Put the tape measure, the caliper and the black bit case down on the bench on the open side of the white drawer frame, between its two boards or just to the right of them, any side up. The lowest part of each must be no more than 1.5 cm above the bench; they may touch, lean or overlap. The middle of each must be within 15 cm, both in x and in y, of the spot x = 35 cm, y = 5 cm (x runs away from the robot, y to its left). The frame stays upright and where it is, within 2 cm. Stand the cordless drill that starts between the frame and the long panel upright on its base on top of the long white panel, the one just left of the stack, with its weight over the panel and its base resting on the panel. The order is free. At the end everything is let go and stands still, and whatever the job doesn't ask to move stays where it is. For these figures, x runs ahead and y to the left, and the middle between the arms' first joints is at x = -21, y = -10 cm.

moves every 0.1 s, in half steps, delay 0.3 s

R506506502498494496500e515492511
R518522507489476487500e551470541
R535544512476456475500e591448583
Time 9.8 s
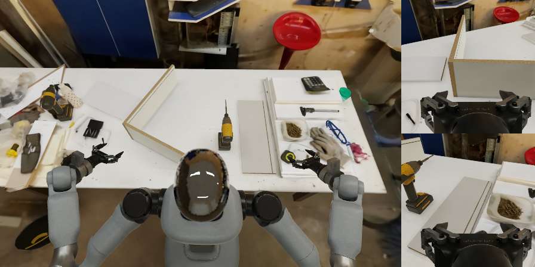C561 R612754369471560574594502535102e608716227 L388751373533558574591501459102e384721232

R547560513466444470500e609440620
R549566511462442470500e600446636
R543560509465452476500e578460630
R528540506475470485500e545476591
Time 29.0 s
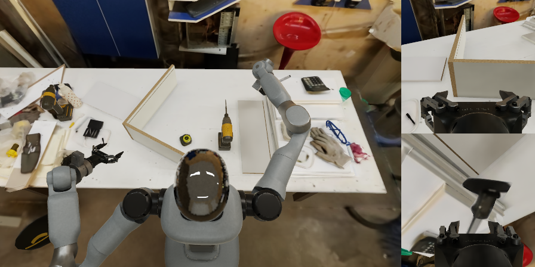C561 R602765484545579542429502571058e592691369 L388751373533558574591501459102e384721232

R175518455498434504490e421502527
R261512450500448502490e441502518
R327510456498464502490e459500512
R461506484498492500490
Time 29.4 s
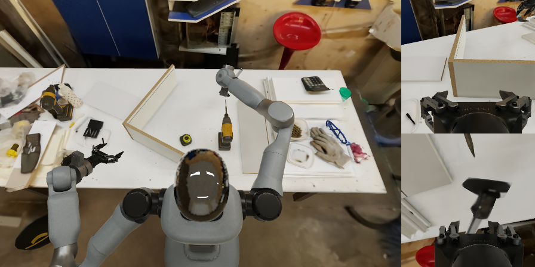C561 R540768487520579558405500532058e578691375 L388751373533558574591501459102e384721232

R516500503
R508502502
hold
hold
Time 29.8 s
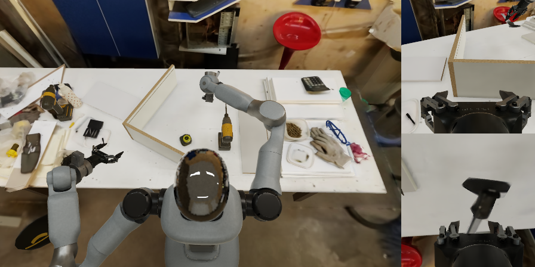C561 R514769482508579561401499513058e571691377 L388751373533558574591501459102e384721232

hold
R458548472500488498490e494516502
R364648398496460494490e473548510
R374636399492462496490e473544510
R338668341488452499490e462556508
R369632359494458502490e470548506
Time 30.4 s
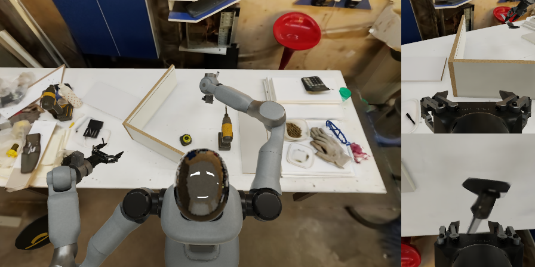C561 R510775479505578562400500508058e571693377 L388751373533558574591501459102e384721232

R402608376488468499490e474536504
R474524463498492500490
R504494508
hold
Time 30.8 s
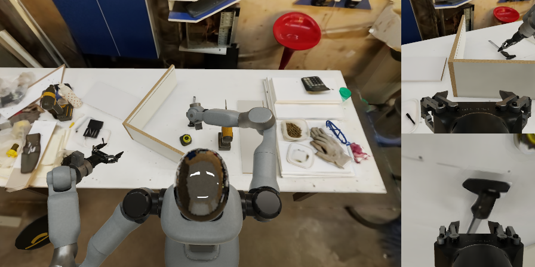C561 R482804453488582556402500479058e565703379 L388751373533558574591501459102e384721232

hold
R498502498
R498506500
R498510500
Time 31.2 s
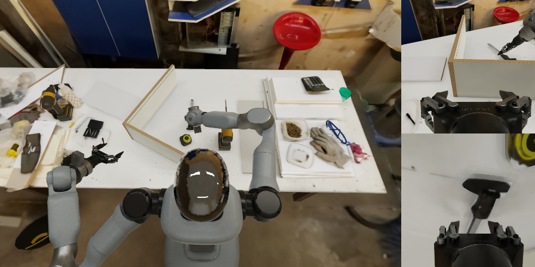C561 R481805451487582556402500478058e564704379 L388751373533558574591501459102e384721232

R498512500
R498510500
R498510500
R498508500e492492500
R498506500e492490502
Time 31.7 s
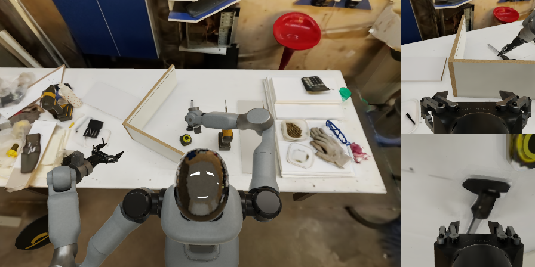C561 R481807451487582556402500478058e564705379 L388751373533558574591501459102e384721232

hold
hold
hold
hold
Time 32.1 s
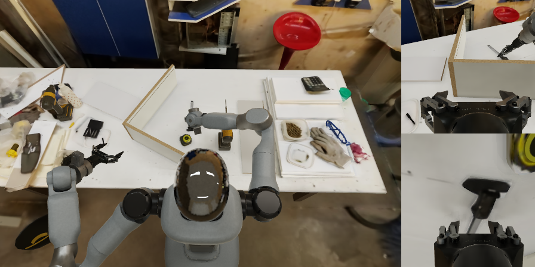C561 R481808451487582556403500478058e563704379 L388751373533558574591501459102e384721232

hold
R500498502500500500540
R500500500500500500540
R500500500500498500540
R500502498498498500522
R502502498498500498508
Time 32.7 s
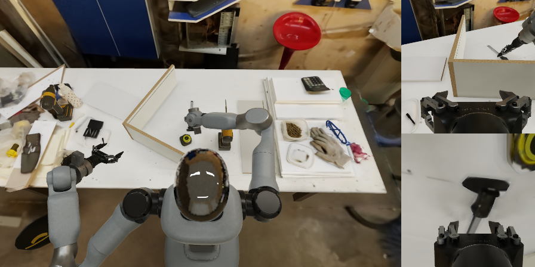C561 R481808451487582556402500478070e563704379 L388751373533558574591501459102e384721232

hold
hold
hold
hold
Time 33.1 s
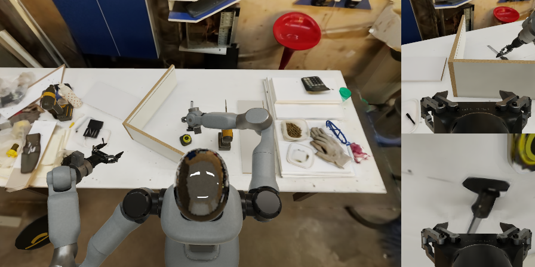C561 R481808451487582555403500478102e563704379 L388751373533558574591501459102e384721232

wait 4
R510480499500502500500e512488499
R536428494498508500500e538452494
R569360480496514500500e571408484
R590302459496516498500e596374466
R594274426496512496500e607360444
R588274397498506494500e606366426
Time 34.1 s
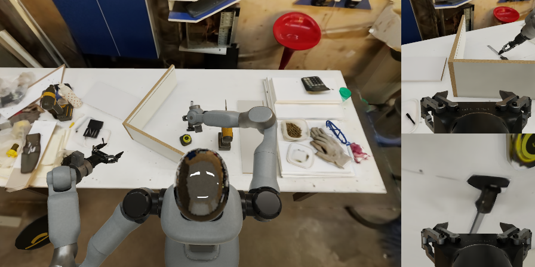C561 R486800449490584554402500482102e567697378 L388751373533558574591501459102e384721232

R583298385502500492500e597386416
R568346394504496492500e577416421
R544408427504496494500e549450445
R518464467e521480477
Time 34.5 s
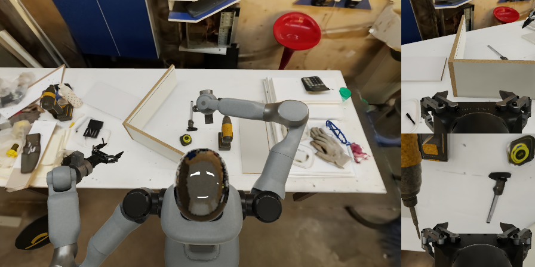C561 R505758433498586551400503491102e586673368 L388751373533558574591501459102e384721232

R505494490
R502502498
hold
hold
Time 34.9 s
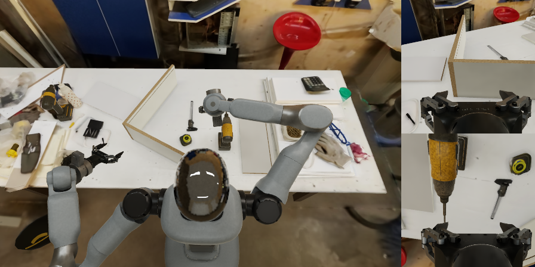C561 R512741421500585552401507489102e596663357 L388751373533558574591501459102e384721232

hold
R533508474494504500500e525490476
R595524414480514503500e572474426
R630534362469520510500e605470384
R601528374473518512500e590482394
R544512437488508505500e541494447
R509502485
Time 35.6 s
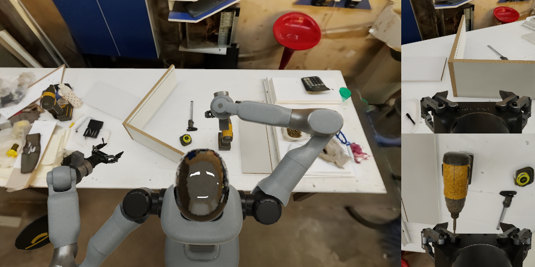C561 R524745409501590543400504495102e602661351 L388751373533558574591501459102e384721232

hold
hold
hold
R501524512e497508510
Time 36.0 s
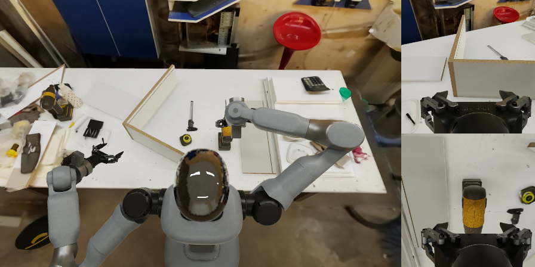C561 R532747397500594535400500500102e612659340 L388751373533558574591501459102e384721232

R498576534e486526537
R497622544e479542557
R500612530e481540549
R503558510e489520525
R500516502
hold
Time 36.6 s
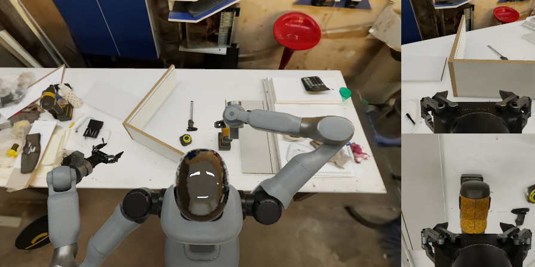C561 R532762404500593536400500500102e610663345 L388751373533558574591501459102e384721232

hold
hold
R500500502500502500460
R500500502500502500460
R500500500500500500460
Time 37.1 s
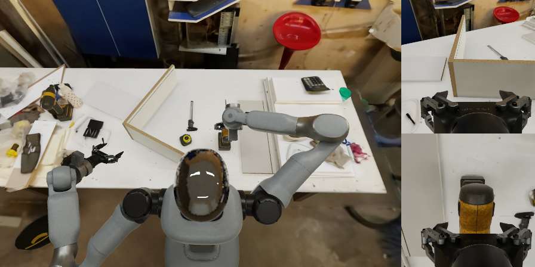C561 R532767404500594535400500500102e609665348 L388751373533558574591501459102e384721232

R500500500500500500460
R500500500500500500460
R502500500500500500460
R500500500500500500460
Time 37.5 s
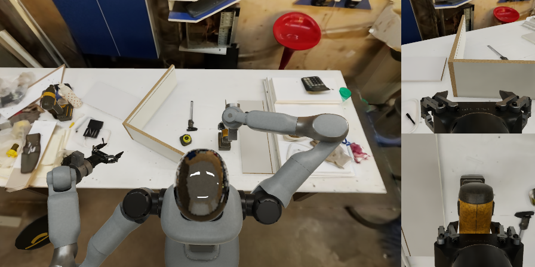C561 R532767405500594535400500501058e609665348 L388751373533558574591501459102e384721232

R500500500500500500460
hold
hold
hold
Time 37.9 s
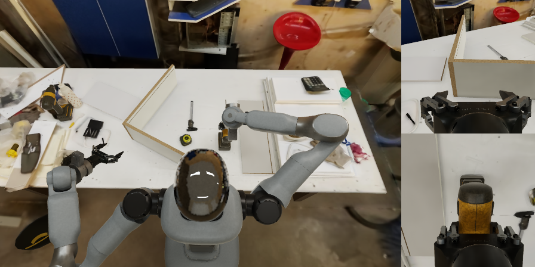C561 R532767405500594535400500500054e609664347 L388751373533558574591501459102e384721232

hold
R519490515500498500490e503480484
R565464542500494498490e507440447
R608436562502496498490e511414413
R608426560506502498490e511428417
R553444541508504502490e505462454
R509474517
R494488508
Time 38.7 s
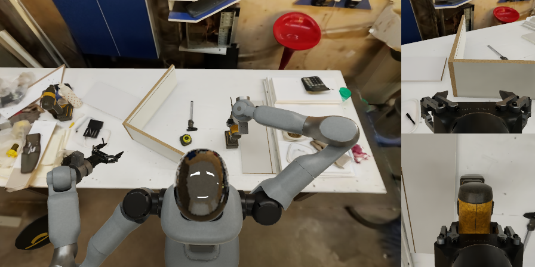C561 R545762410500595532400501495054e610656339 L388751373533558574591501459102e384721232

R497486510
R497486510
R497484510
R497488510
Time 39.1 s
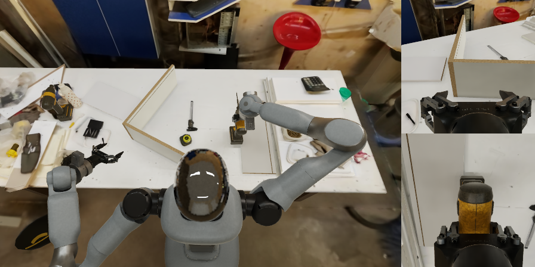C561 R549759412500594533400501497054e611652334 L388751373533558574591501459102e384721232

R496492508
R498494504
R500496502
hold
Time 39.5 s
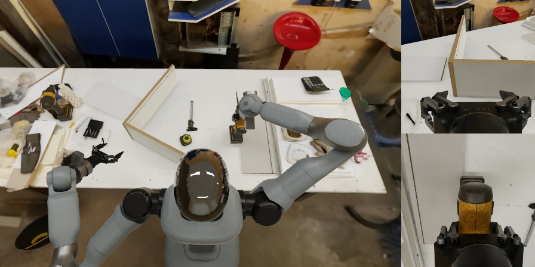C561 R549757413499594534400500497054e611652334 L388751373533558574591501459102e384721232

hold
hold
R518502505500504500490e500496496
R563506516498514500490e501488482
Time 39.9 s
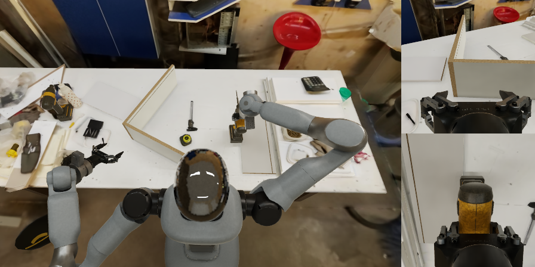C561 R549757413499594535400500497054e611651333 L388751373533558574591501459102e384721232

R620508529498528498490e506480466
R656506531500536498490e509478455
R652502521502534500490e509480453
R607502510502524500490e506486466
R550500503500512500490e503494486
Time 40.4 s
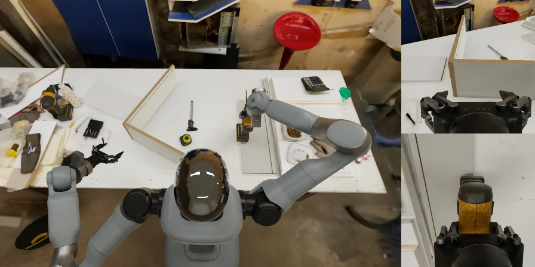C561 R563758417503594534400500509054e611649330 L388751373533558574591501459102e384721232

R508500500
hold
hold
hold
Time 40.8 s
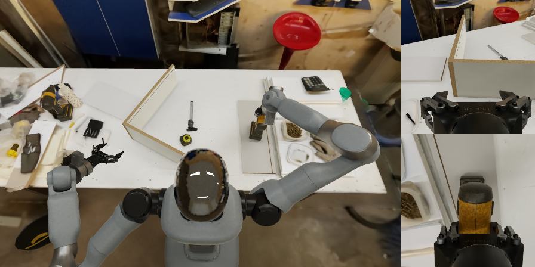C561 R580758419508594534403501522054e612646324 L388751373533558574591501459102e384721232

R500504500
R500508500
R502512500
R502512500
R502512498
R502514498
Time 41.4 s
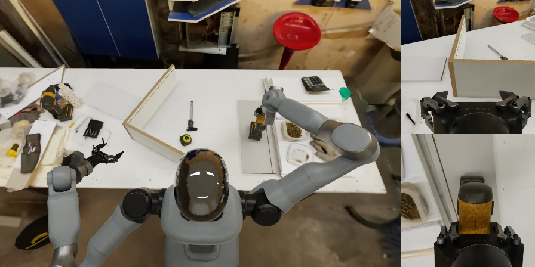C561 R580759419508594534403500522054e612647325 L388751373533558574591501459102e384721232

R502514498
R500514496
R500510496
R500506496
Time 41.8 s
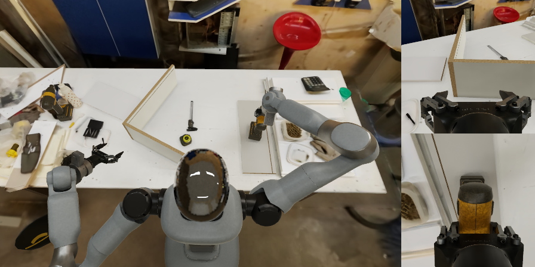C561 R580760419508594534403500522054e612647325 L388751373533558574591501459102e384721232

R500506496
R500504498
R500504498
hold
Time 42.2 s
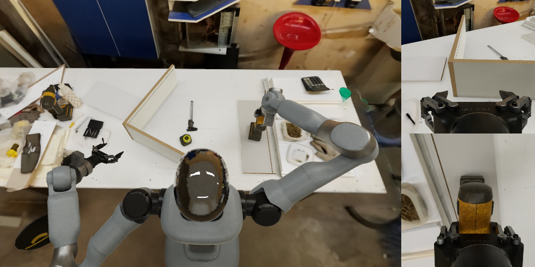C561 R580761419508594534403500522054e612648326 L388751373533558574591501459102e384721232

R500502500500500500540
R500500500500500500540
R502502498500500500540
R502510492498500500526
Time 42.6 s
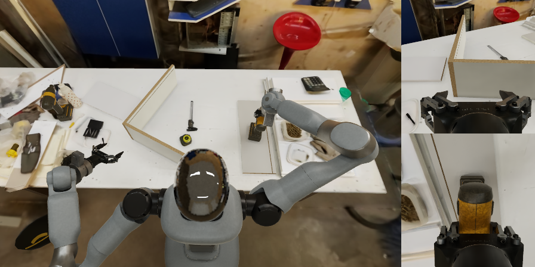C561 R580761419508594534403500522056e612648326 L388751373533558574591501459102e384721232

R500510492498500500512
R500506494498500500505
R500504496
hold
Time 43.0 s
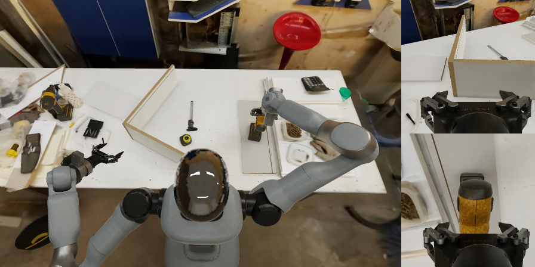C561 R581761419508593535403500523099e612648325 L388751373533558574591501459102e384721232

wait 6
R500470494e499488484
R497402480e495466448
R492346472e491450416
R491362479e490458426
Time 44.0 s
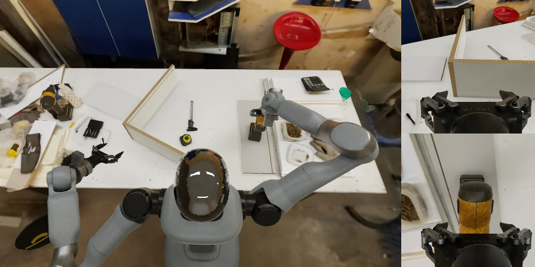C561 R580761418508594534403500523102e612647324 L388751373533558574591501459102e384721232

R496430492e494480462
R500480500
hold
hold
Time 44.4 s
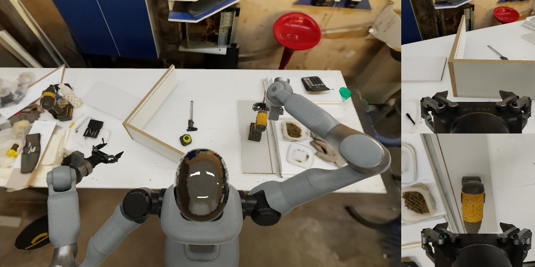C561 R579739413508594534403500523102e611640313 L388751373533558574591501459102e384720232

hold
L496502502e496498504
L483510513498498498500e483494515
L465524526494498494500e466488530
L448538539490496493500e449482549
L429552550487494491500e440478564
L417566559483492491500e435474578
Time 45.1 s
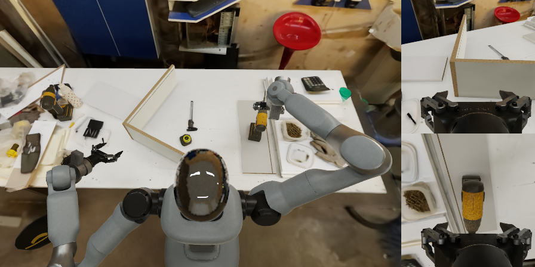C561 R579737413508594534403500523102e611640312 L386752375533558574591500459102e381720234

L406580564480488493500e433470590
L400590568478486497500e436466604
L394598568476486501500e441464614
L388600569474486504500e447464625
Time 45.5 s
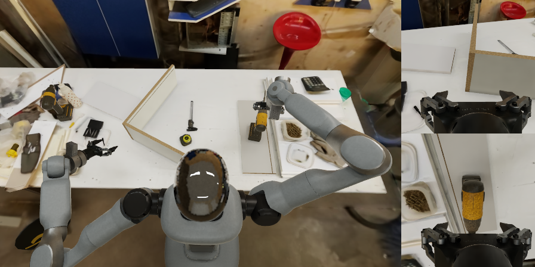C561 R579737413508594534403500523102e611640312 L373763386534563569592491463102e370715248

L384596565475486510500e458466631
L382588563477484513500e470468630
L385574559479484517500e481470625
L389558555481486519500e491474621
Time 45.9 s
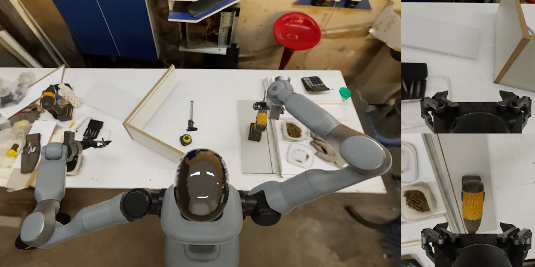C561 R579737413508594534403500523102e611640312 L354782400528574561595486472102e358708271

L397542552483488521500e501478610
L407526548487490521500e506484598
L424512541491492519500e509486578
L440504530495494514500e509486558
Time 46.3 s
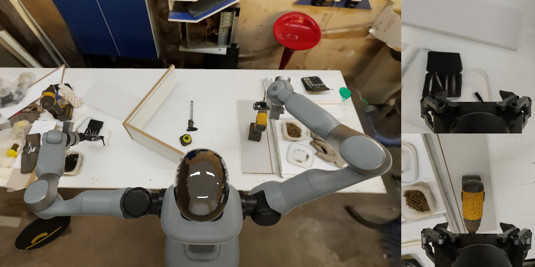C561 R579737413508594534403500523102e611640312 L334795413514585551598495482102e355702296

L463500518496496508500e506492534
L482500507e503498514
L494500500
hold
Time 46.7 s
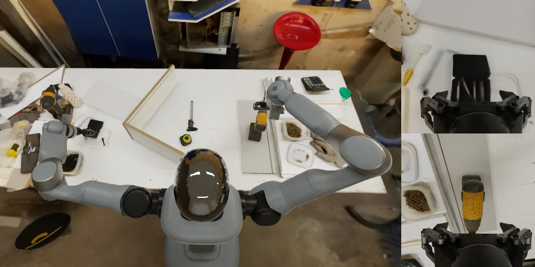C561 R579737413508594534403500523102e611640312 L321798420502588547599504487102e356700310

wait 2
L502508502
L504514504500502498500
L504516504500502496500
L500514502
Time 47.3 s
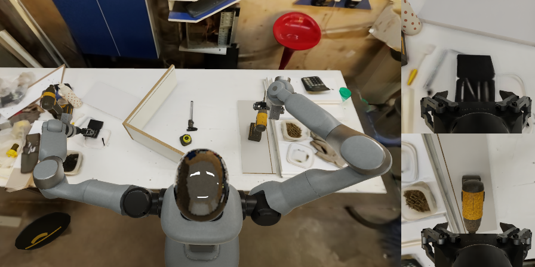C561 R579737413508594534403500523102e611640312 L320798421501589546599505487102e356699312

L500514500500500498500
L502510502
L500510500
L500510502
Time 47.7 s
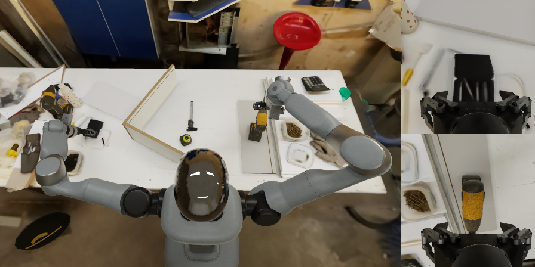C561 R579737413508594534403500523102e611640312 L321800422504589546599503487102e357700314

L500512502e505494518
L498510502e505492518
L496508502
L496508504
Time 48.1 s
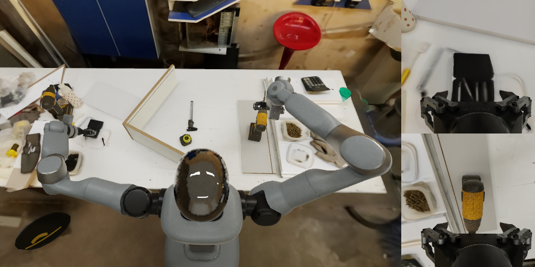C561 R579737413508594534403500523102e611640312 L321802422504589546599502486102e357700316

L500510502
L498510502
L500512502
L500510502
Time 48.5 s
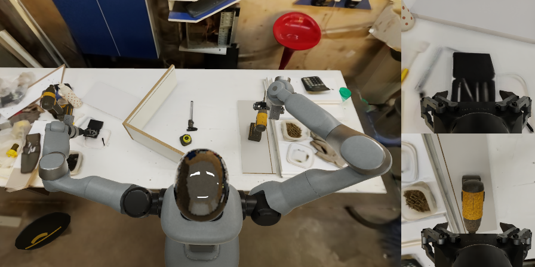C561 R579737413508594534403500523102e611640312 L321804423504589546599502486102e358699318

L498510500
L498506502
hold
hold
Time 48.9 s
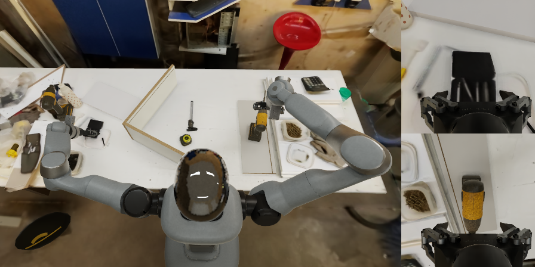C561 R579737413508594534403500523102e611640312 L321806423504589546599502486102e358699320

hold
L498500500500500500460
L500500500500500498460
L500500500500500498460
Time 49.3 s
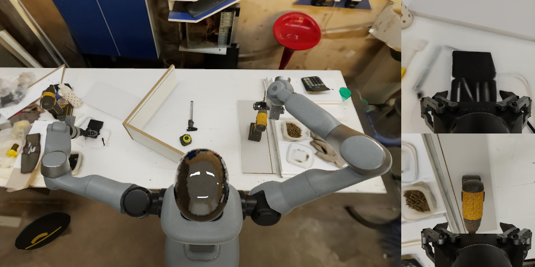C561 R579737413508594534403500523102e611640312 L321806423504589546599503486102e358699320

L500500500500500500460
L500500500500500500460
L502500498500500500460
hold
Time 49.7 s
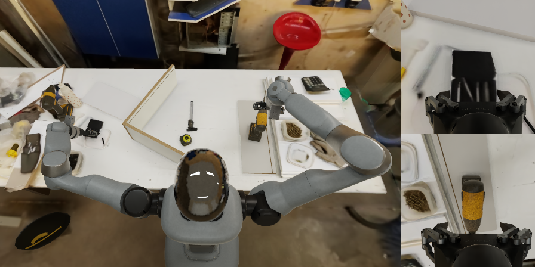C561 R579737413508594534403500523102e611640312 L321806423505589546599502486092e358699321

hold
hold
hold
L527482524504504496490e500496502
